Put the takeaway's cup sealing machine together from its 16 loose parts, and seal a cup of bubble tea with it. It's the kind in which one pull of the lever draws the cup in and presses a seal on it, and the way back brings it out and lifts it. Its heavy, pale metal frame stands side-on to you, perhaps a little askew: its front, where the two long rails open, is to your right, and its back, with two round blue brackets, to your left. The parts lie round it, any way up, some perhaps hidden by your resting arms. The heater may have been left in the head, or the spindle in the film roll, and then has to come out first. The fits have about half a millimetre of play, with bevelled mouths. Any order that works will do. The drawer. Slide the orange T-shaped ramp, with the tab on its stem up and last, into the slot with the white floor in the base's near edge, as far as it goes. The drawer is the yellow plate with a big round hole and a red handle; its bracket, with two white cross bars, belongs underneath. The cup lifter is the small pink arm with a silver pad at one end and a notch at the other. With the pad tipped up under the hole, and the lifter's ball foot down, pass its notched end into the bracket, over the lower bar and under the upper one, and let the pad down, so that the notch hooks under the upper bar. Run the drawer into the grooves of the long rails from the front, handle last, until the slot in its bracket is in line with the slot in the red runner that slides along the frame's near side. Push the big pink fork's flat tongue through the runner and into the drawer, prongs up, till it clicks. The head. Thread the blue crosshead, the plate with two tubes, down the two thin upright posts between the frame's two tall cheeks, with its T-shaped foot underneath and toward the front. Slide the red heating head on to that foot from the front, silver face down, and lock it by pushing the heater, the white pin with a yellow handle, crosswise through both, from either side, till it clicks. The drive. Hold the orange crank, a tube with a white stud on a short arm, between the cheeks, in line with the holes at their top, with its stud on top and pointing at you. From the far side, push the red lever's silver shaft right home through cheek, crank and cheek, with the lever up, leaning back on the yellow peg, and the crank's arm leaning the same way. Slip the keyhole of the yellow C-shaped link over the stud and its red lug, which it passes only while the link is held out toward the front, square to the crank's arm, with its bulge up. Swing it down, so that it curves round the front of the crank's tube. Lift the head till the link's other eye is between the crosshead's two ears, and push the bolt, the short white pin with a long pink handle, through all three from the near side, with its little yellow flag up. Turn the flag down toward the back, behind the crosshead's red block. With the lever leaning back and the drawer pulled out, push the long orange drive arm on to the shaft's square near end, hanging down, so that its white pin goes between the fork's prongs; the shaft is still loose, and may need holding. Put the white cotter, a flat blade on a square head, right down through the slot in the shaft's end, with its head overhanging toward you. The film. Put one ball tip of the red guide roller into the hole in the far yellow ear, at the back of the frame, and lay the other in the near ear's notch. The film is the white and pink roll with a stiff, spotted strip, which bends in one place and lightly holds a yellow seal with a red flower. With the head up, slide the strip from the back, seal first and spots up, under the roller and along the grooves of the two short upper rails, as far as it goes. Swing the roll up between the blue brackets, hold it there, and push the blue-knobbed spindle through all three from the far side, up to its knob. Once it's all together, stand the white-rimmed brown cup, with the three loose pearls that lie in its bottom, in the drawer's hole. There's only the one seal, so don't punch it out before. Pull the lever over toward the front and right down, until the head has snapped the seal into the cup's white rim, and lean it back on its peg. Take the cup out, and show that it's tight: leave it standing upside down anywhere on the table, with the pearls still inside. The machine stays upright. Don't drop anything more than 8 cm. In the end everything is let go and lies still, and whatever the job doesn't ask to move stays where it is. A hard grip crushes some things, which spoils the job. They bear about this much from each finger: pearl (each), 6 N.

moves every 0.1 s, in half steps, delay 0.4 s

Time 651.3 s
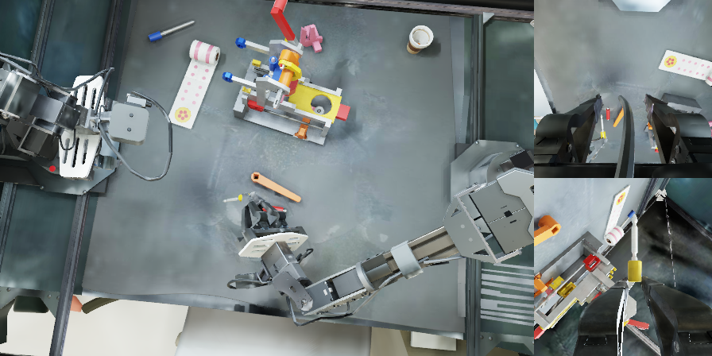C579 R494693281454538580431428494012 L441671298523597497508501600048

R501504488
R501504488
R501502488
R501504488
R501504488
R501504490
R501504494
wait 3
R500504502
hold
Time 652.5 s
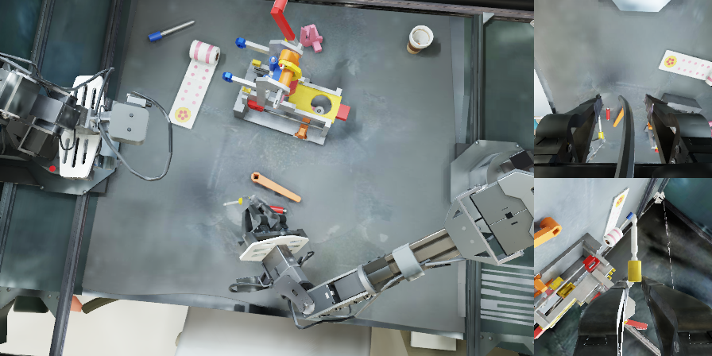C579 R494693280453538580431428494012 L441671298523597497508501600048

hold
R503500506511494489490
R505498510522488478490
R505498512527486473490
R503494514527486473490
R505490514527484473490
R506490516529484473490
R504488516529486473490
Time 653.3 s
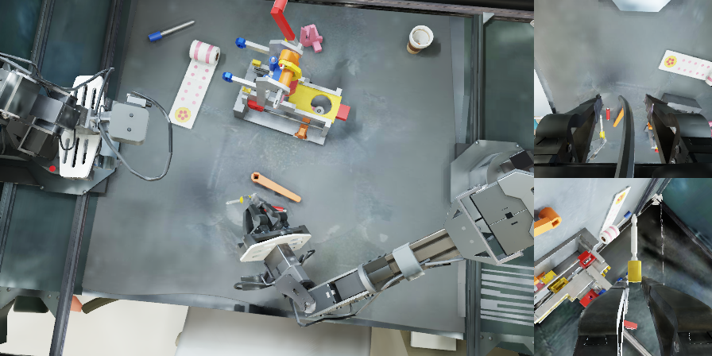C579 R495693281452535581424438482012 L441671298523597497508501600048

R504490518529486473490
R504490518529488473490
R504492518529488471490
R504492522529488471490
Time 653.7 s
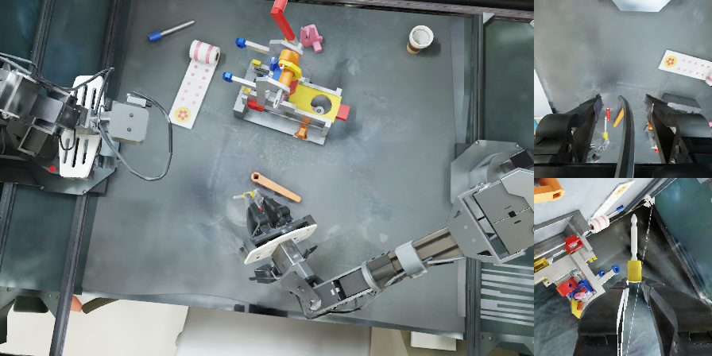C579 R495693282449528581417457463012 L441671298523597497508501600048

R504490524529488473490
R505494528531490473490
R505494528531492471490
R505494526531492471490
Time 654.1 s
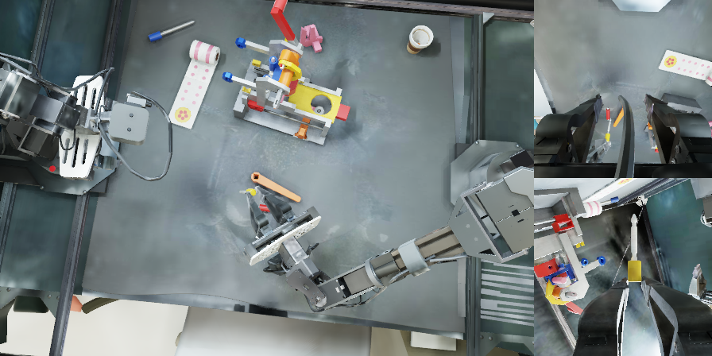C579 R496692283446522581416481449012 L441671298523597497508501600048

R507494525531492471490
R507494527531492471490
R507494525533492471490
R505496528533492471490
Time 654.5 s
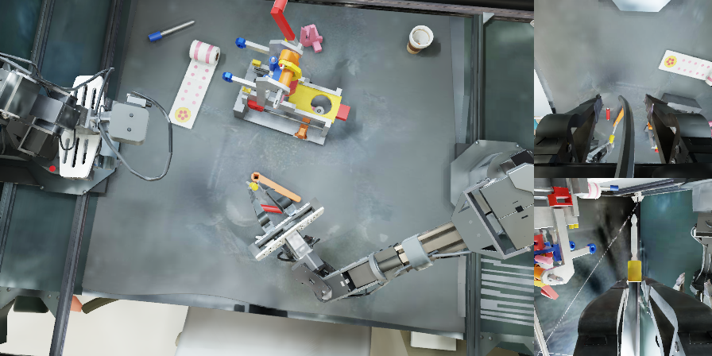C579 R496691285443517581419507442012 L441671298523597497508501600048

R507498527533492469490
R507500527533494469490
R507500527533494471490
R507502529533496469490
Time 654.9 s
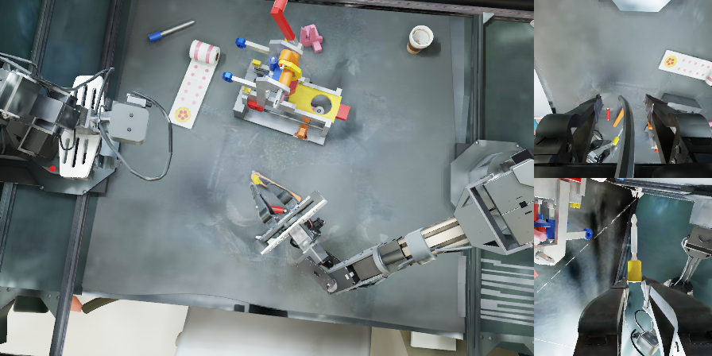C579 R497691288440511579427533440012 L441671298523597497508501600048

R507502529533496469490
R507502529533496469490
R509502529533496469490
R509506533533496469490
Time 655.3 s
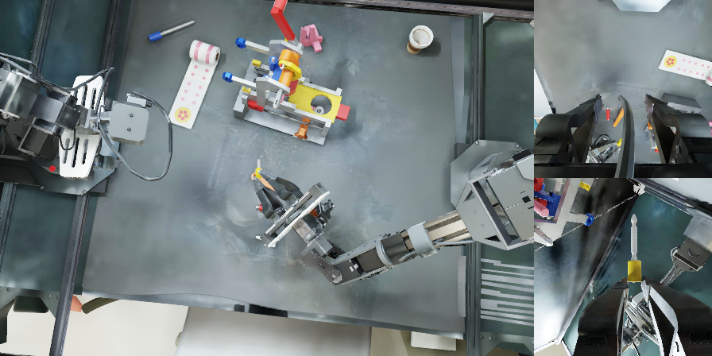C579 R498691290437506578439558446012 L441671298523597497508501600048

R509506533533496469490
R510506535535498468490
R512508537535498466490
R512506539535500468490
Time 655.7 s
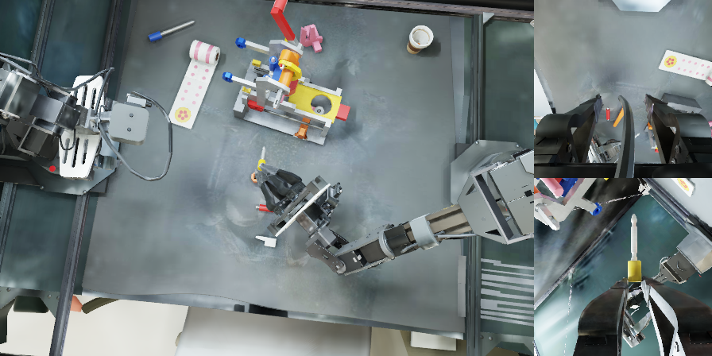C579 R499691293435502576453577458012 L441671298523597497508501600048

R514508541533500469490
R515512547533502467490
R517512551535502466490
R517514553525504473490
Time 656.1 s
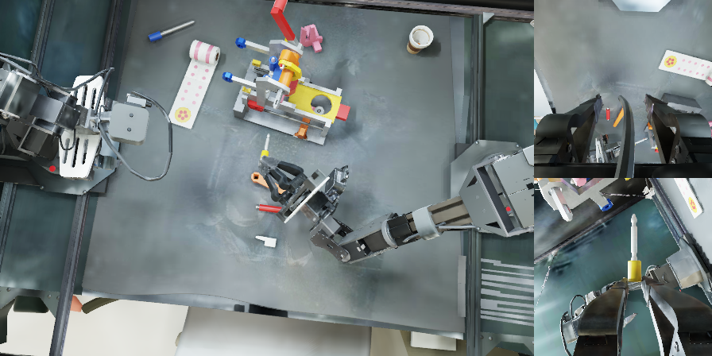C579 R500692298433499574470592474012 L441671298523597497508501600048

R517514549516506480490
R514512541511506485490
R511510533511506487490
R511512529509506489490
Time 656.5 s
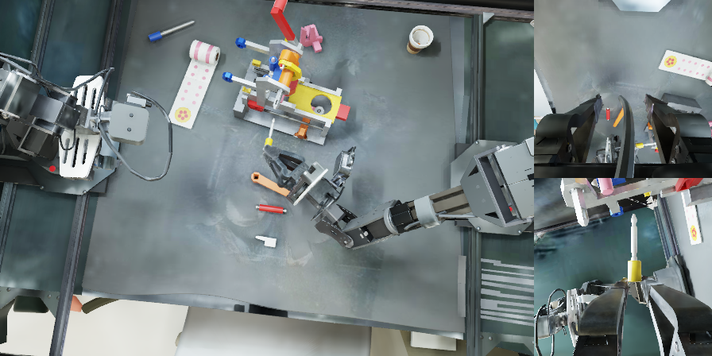C579 R502693304432497574487599492012 L441671298523597497508501600048

R511510527507506491490
R511512527507506491490
R511514527507506491490
R511512529507506491490
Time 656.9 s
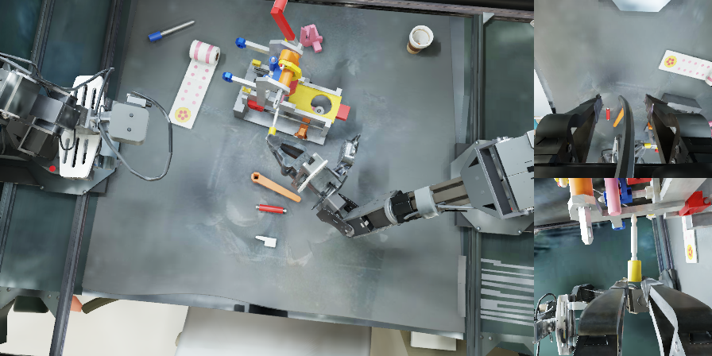C579 R503694309434498575493600497012 L441671298523597497508501600048

R511512525505506491490
R508512519503504494490
R507510513503502494490
R507512511504502496490
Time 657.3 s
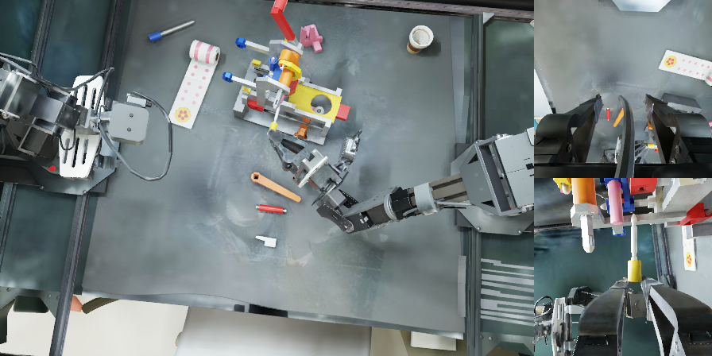C579 R504694311435497576495600500012 L441671298523597497508501600048

R507512513502504496490
R507510513502504496490
R507510513502504496490
R507510513502504496490
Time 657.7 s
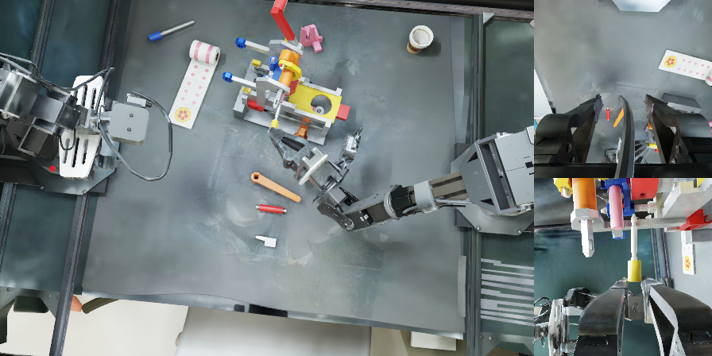C579 R504695312435497576497600501012 L441671298523597497508501600048

R507510513502504496490
R507510513502504496490
R505508512
R503508506
R502508504
R502506502
R502508504
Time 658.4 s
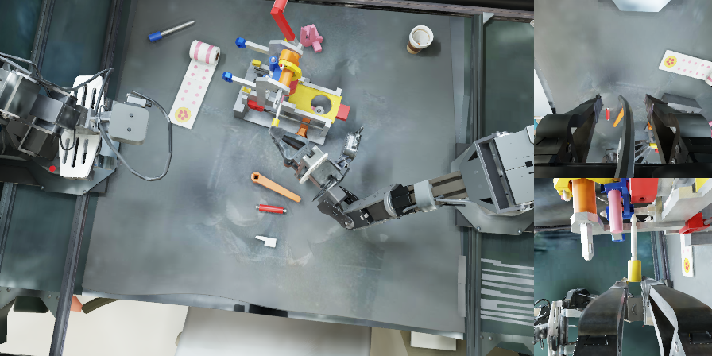C579 R505695313436498576497600501012 L441671298523597497508501600048

R502506502
R502506502
R500506500
R500506502
R500506502
R500506502
R500506502
R502506502
R500506502
R500506502
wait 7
R498502502505502510490
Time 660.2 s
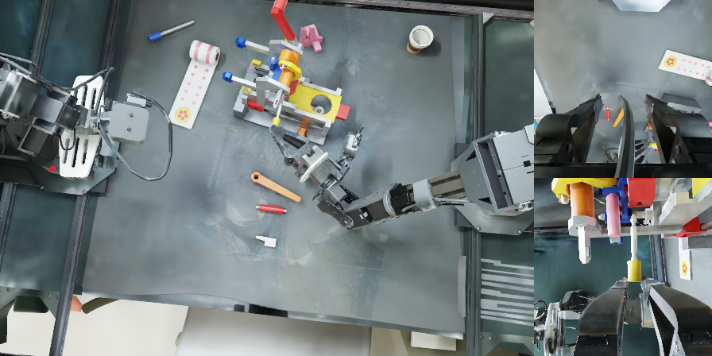C579 R505696313436498577498600501012 L441671298523597497508501600048

R498504504508502519490
R496502504511502525490
R495500507513504527490
R494500505513502529490
R494500505513502529490
R496498502508502519490
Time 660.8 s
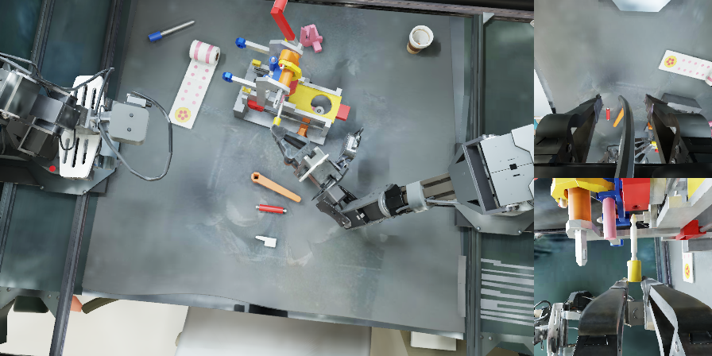C579 R505697314437490577491599506012 L441671298523597497508501600048

R496496498503500512490
R496494498
R496496496
R498496498
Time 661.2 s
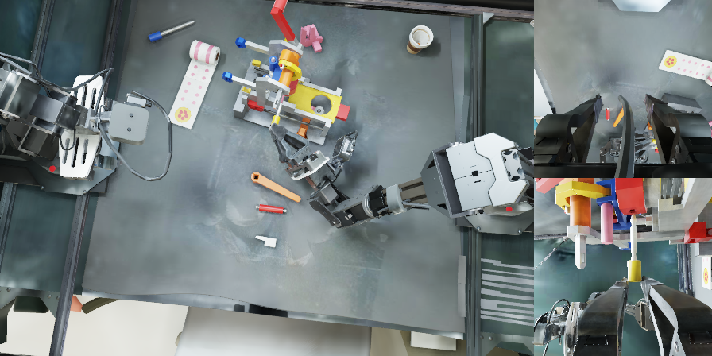C579 R505699316442475577477596514012 L441671298523597497508501600048

R498494500
R498494498
R498494498
R496494498
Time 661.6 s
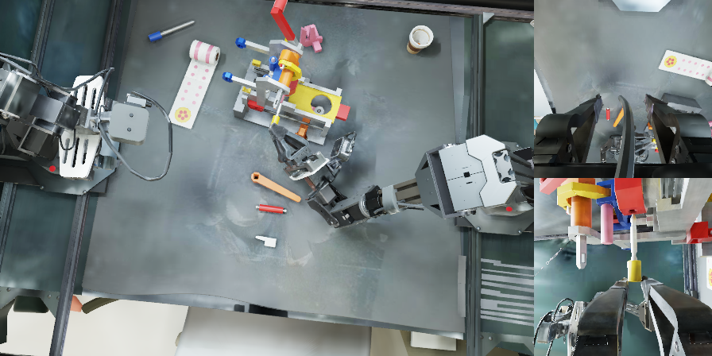C579 R505698315442474577475596514012 L441671298523597497508501600048

R498496498
R498494498
R498496498
R498496498
R498496498
R498496498
hold
R498496498
R498496498
hold
R500498504498500502507
R501496508
R503496514
R504496516
R506496518500502502500
R508496515
R510500515
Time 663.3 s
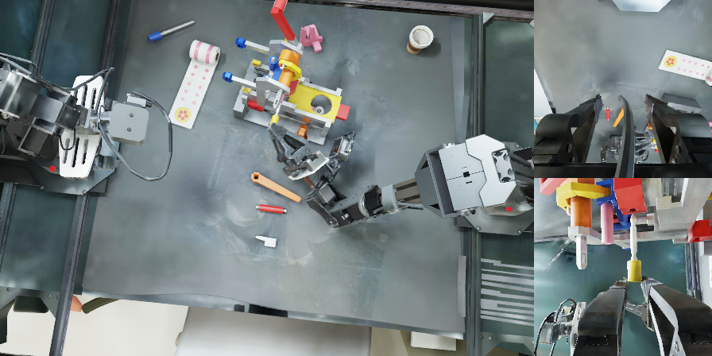C579 R504698316442473577473596513012 L441671298523597497508501600048

R510498517
R510498521
R510498521
R512496519
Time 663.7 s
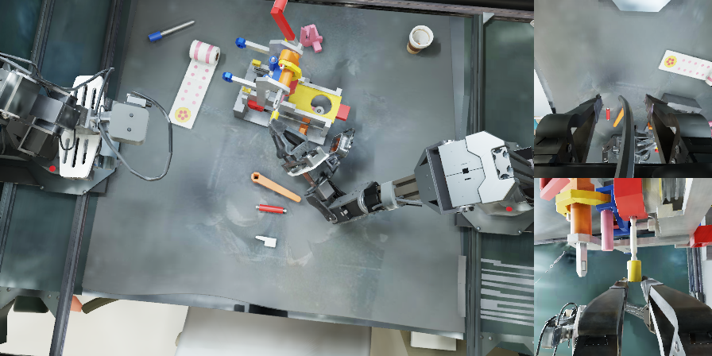C579 R504698318442473577472595513012 L441671298523597497508501600048

R510498515
R510496515
R510496519
R512494521
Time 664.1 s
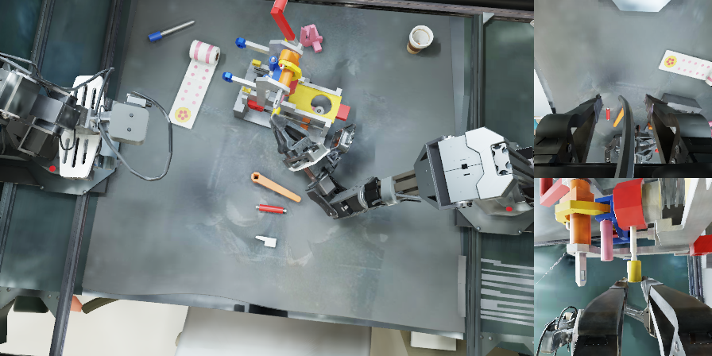C579 R505698321443472577472595514012 L441671298523597497508501600048

R512494521
R510496517
R510496515
R510494517500502500500
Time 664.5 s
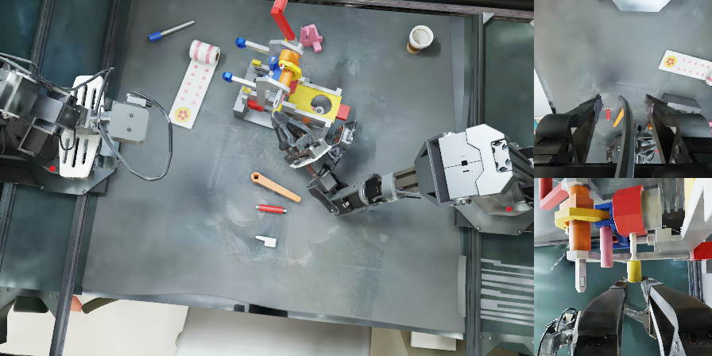C579 R506698323443472577472595514012 L441671298523597497508501600048

R510496517
R510494515
R510494515
R510494517498504500500
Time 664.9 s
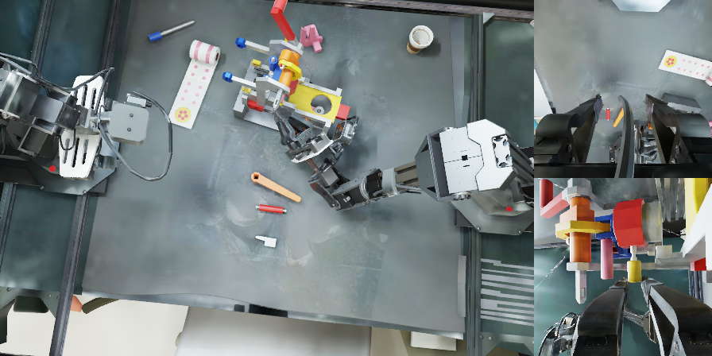C579 R507698325443472577472595514012 L441671298523597497508501600048

R512494521
R513494525
R513494529
R515494533
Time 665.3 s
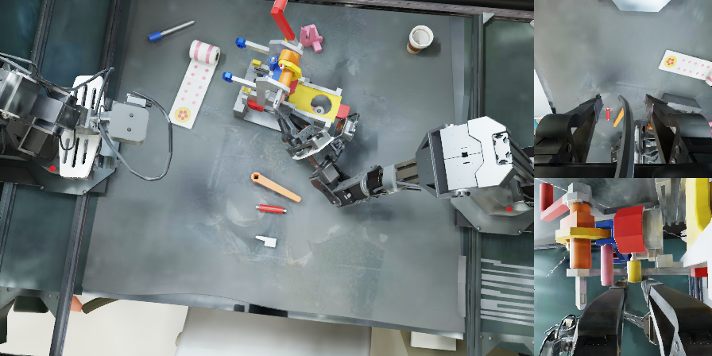C579 R507698326443472577472595514012 L441671298523597497508501600048

R515496533
R500500500500500500500
R500500500
hold
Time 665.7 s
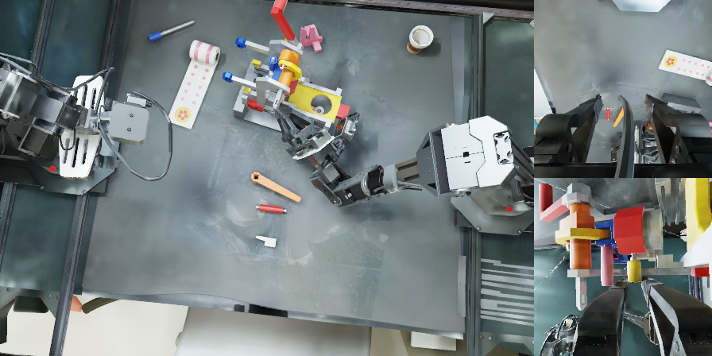C579 R507698326442472577472595513012 L441671298523597497508501600048

R502502504
R505502510500502504500
R507502511503504508500
R510504517505506510500
R510504519505508510500
R508504519503508506500
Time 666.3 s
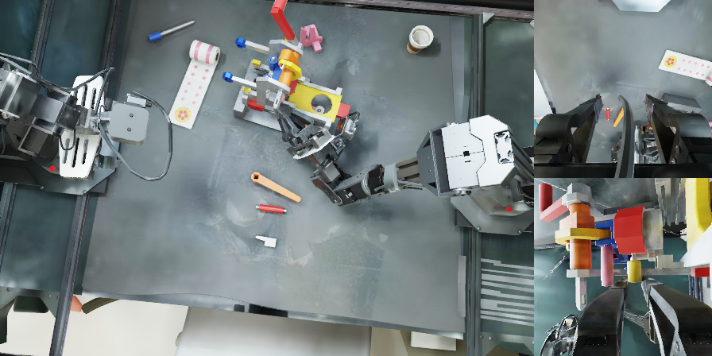C579 R507698326442472577471595513012 L441671298523597497508501600048

R506504519500506502500
R506504518497504492500
R506504518494504484500
R506502518492504477500
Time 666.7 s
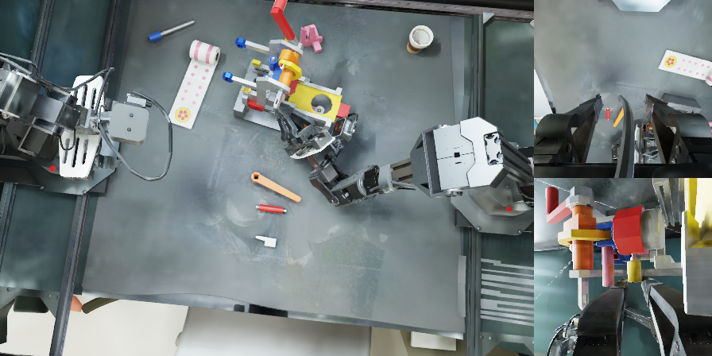C579 R507698327445467577466593516012 L441671298523597497508501600048

R506502518489504475500
R508500515492504483500
R508498517497504492500
R508500515502504504500
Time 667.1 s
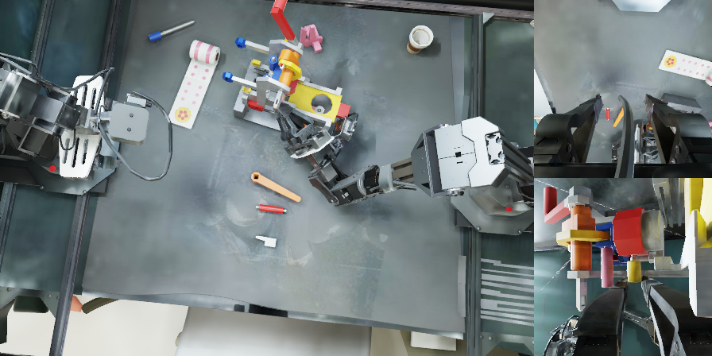C579 R507698327443472577472595514012 L441671298523597497508501600048

R510496517505504514500
R510498515508504519500
R512500515508504521500
R512502515505506514500
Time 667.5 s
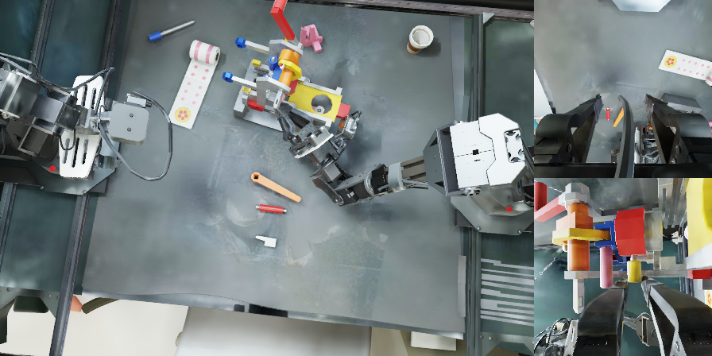C579 R507698327442477578478597512012 L441671298523597497508501600048

R510504515505506506500
R508506517499506492500
R508508515494504482500
R508504515494504484500
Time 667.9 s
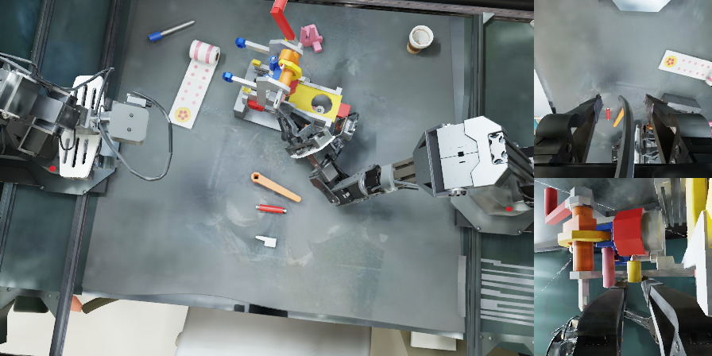C579 R507697327445468577466593515012 L441671298523597497508501600048

R508500515497504492500
R507500513
R507500513
R508500515
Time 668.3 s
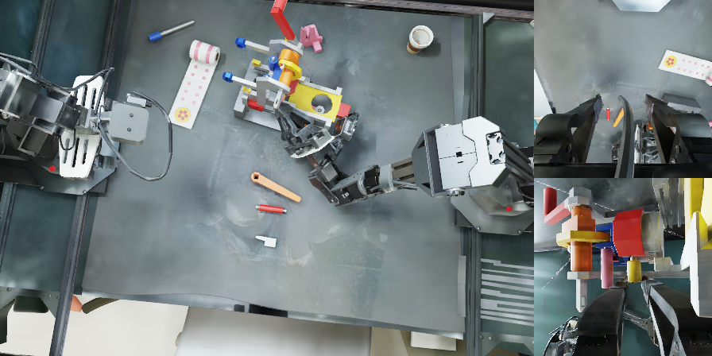C579 R507698327444471577471595514012 L441671298523597497508501600048

R508500515
R507500513
R508500515
R508502515
R510500515
R512498519
R514498523498506498500
R517496524498506498500
R519496528498506498500
R519494532498508500500
R522494534498508500500
R522494534498508500500
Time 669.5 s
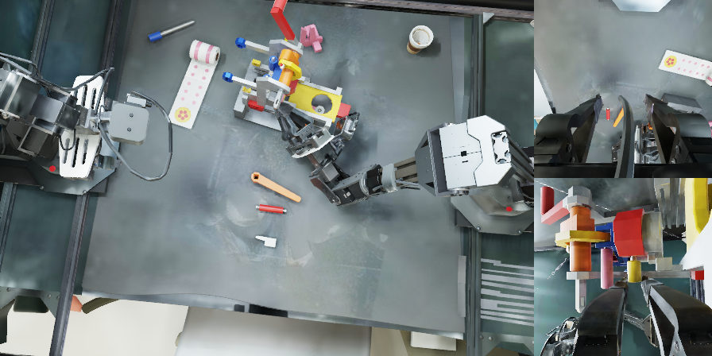C579 R507698327443472577472595514012 L441671298523597497508501600048

R500500500500500500500
R500500500
R504500504
R504498504
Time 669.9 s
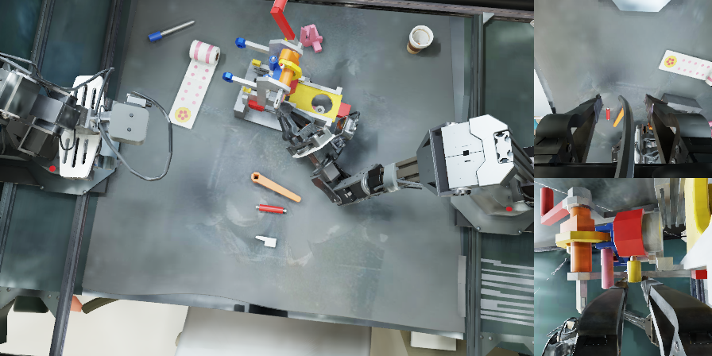C579 R508698327443472577471595512012 L441671298523597497508501600048

R502498504500502500514
R502500504500502500514
R502498504500502500509
R504500504
R504500504
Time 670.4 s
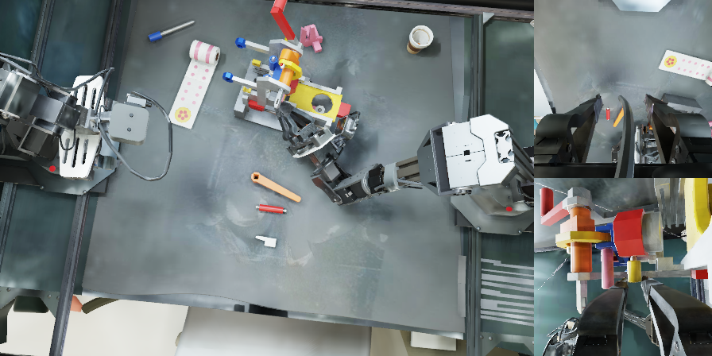C579 R508698327443472577471595512016 L441671298523597497508501600048

R504500504
R502500504
R502500504
R502500504
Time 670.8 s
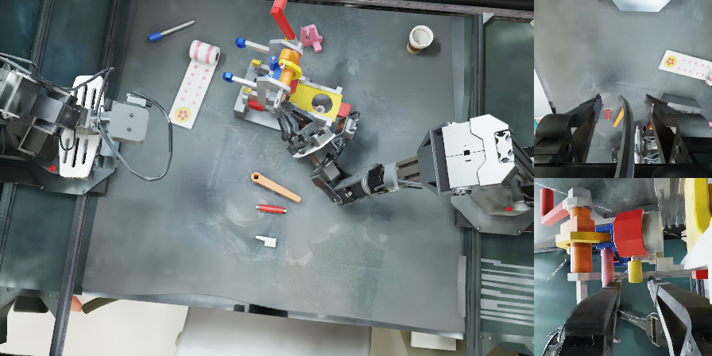C579 R508698327443472578471595512025 L441671298523597497508501600048

R502500504
R504502504
R504500504
hold
R504502504
hold
hold
R504502504
R502500504
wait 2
R500500498500514500500
R499500492500528500500
R494502482500534500500
R491504473500532500500
R492504477500522500500
R492502481500524500500
R494504482500530500500
R492502481500534502500
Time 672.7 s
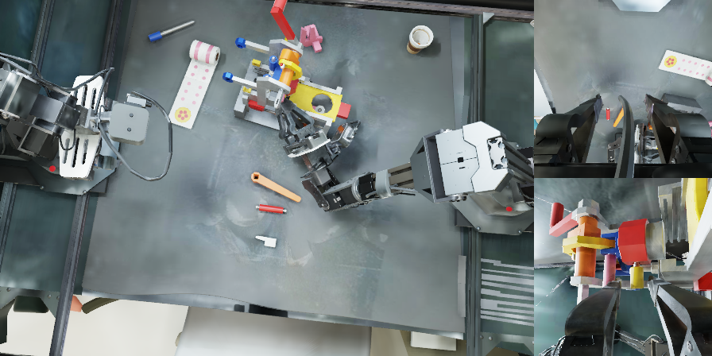C579 R508697328460473588474595518025 L441671298523597497508501600048

R492502479500536502500
R494502482500522502474
R494502484500508502474
R495500486500500500488
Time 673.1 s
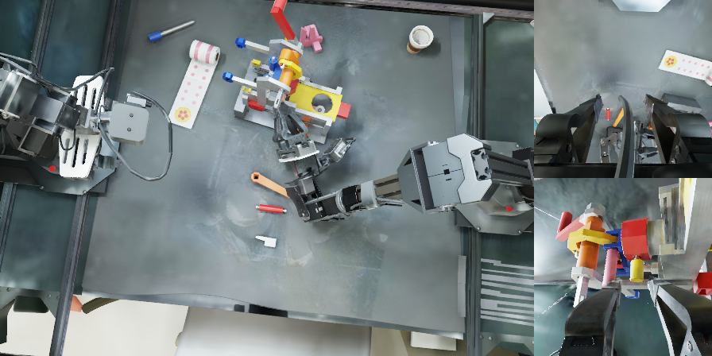C579 R508697327478473594478595523025 L441671298523597497508501600048

R493502489
R493502487
R493502489
R493502487
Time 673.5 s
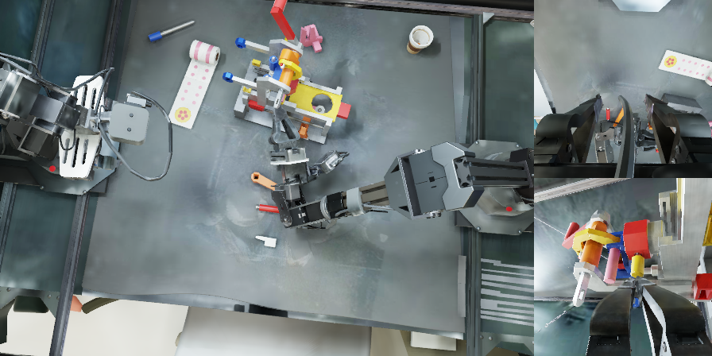C579 R508698326489473596480595525000 L441671298523597497508501600048

R493502487
R493500487
R493500487
R493500487
R493500487
R493502489
R495500494
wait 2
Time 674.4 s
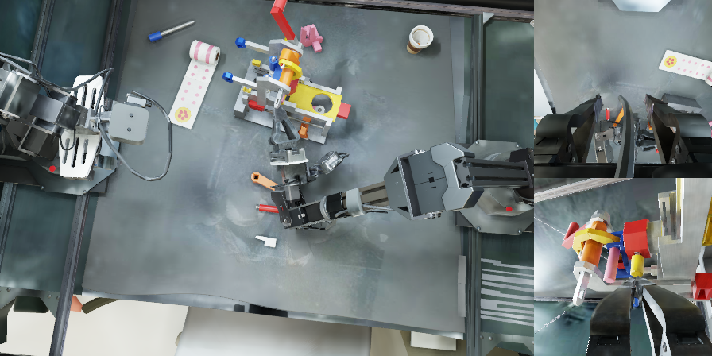C579 R507698325488473596480595525000 L441671298523597497508501600048

hold
R498500504
R499500508
R499500512
R499500514
R502502518
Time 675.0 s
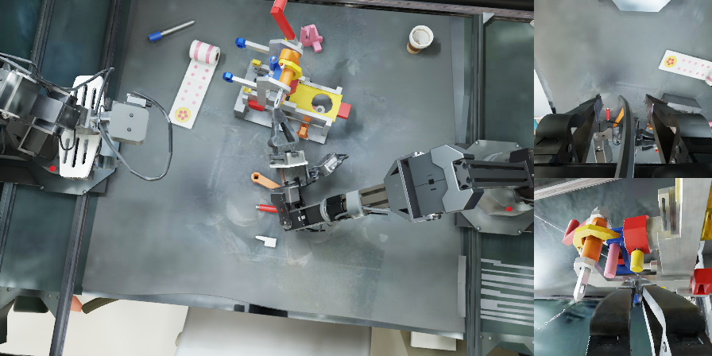C579 R507698325488473595480595525000 L441671298523597497508501600048

R504502520
R506502521
R508500523
R508502523
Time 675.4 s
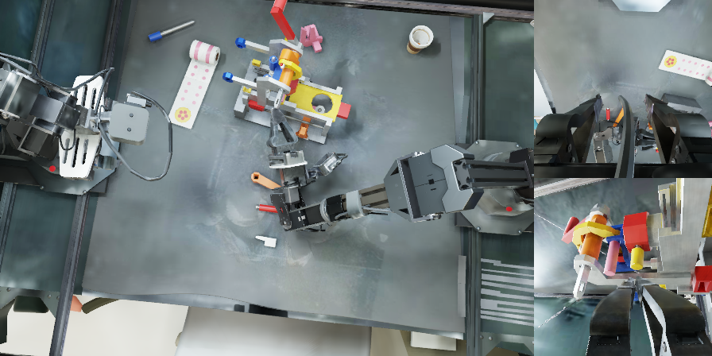C579 R506698325486473595480595525000 L441671298523597497508501600048

R508500521
R510498523
R510496523
R510496523
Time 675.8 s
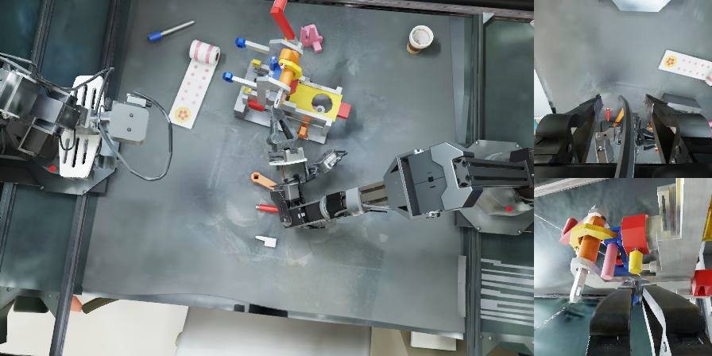C579 R506698327486472595480595525000 L441671298523597497508501600048

R508494517
R508494517
R508492517
R510494517
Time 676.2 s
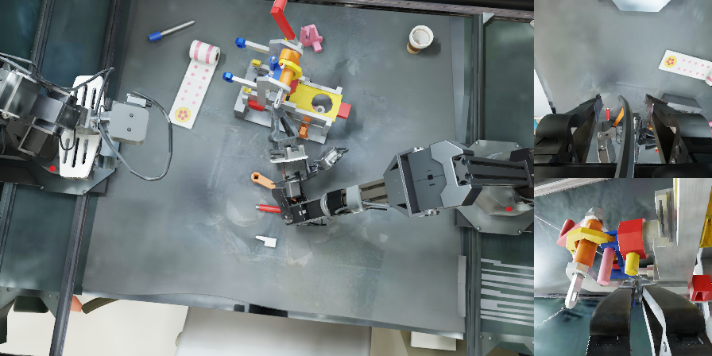C579 R507699328486472595481595525000 L441671298523597497508501600048

R508494515
R508492517
R508492517
R508492517
R508492517
R507492513
R508492515
R507492513
R510492515
R508492515
R508492515
R508492515
R507492513
R508492515
R508492515
R508492515
R508494515
R510492515
R507492513
R500500500500500500500
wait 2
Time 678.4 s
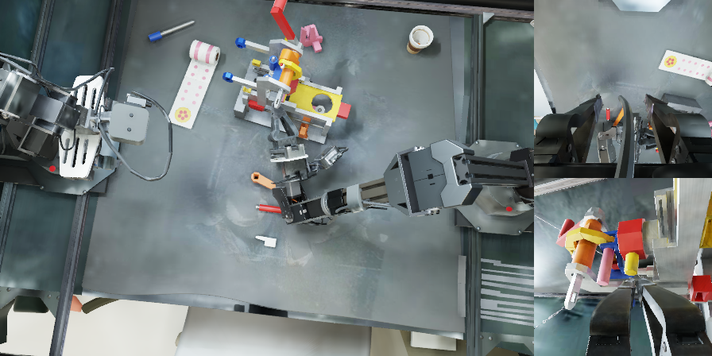C579 R507699328485473595480595524000 L441671298523597497508501600048

hold
R497500488
R491500475
R488500461
R483502451
R487490427
R491476408
R492454402500492504532
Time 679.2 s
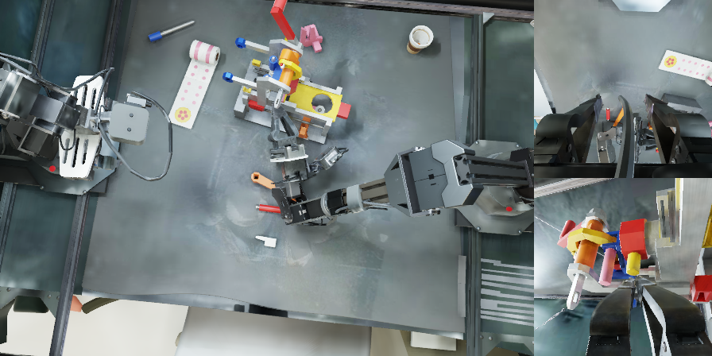C579 R507698327488473595480595525000 L441671298523597497508501600048

R493430406499492512532
R484422441499492526522
R477422470498490538505
R474418499496490545500
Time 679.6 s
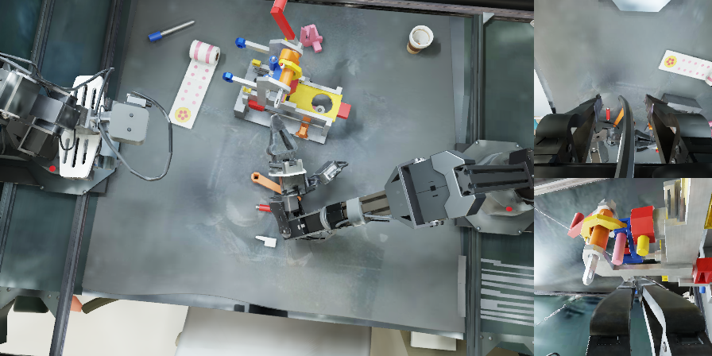C579 R506695317487472595482595525009 L441671298523597497508501600048

R476412517497492547500
R484402542497496547500
R490400557495498547500
R499396572494502545500
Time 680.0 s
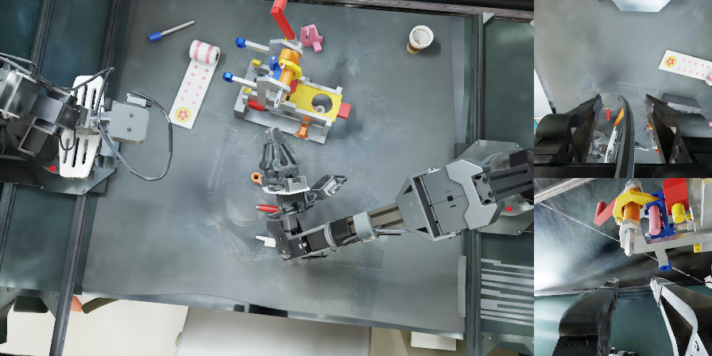C579 R503682310488471595463590522031 L441671298523597497508501600048

R506396580496504543500
R517398585498506540500
R523402584498506536500
R529402584499506534500
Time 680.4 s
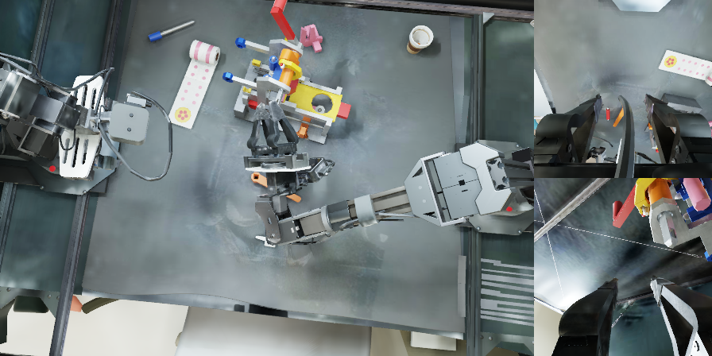C579 R502667321496472596441578520031 L441671298523597497508501600048

R532402581501506534500
R542406582501508534500
R546410582501508534500
R548426574501508528500
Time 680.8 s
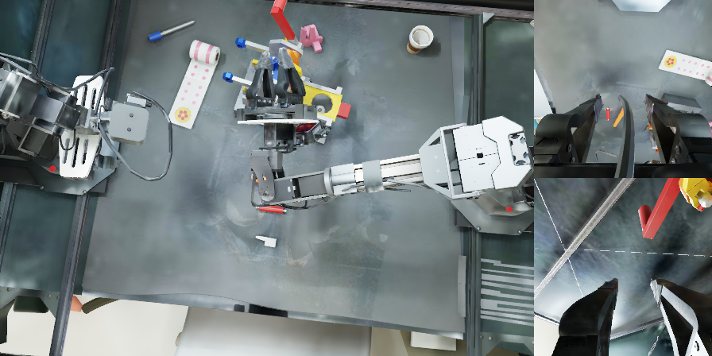C579 R507651338508474596427565523031 L441671298523597497508501600048

R545446564498508522500
R542456556498508518500
R523470532499504514500
R526480536495506515500
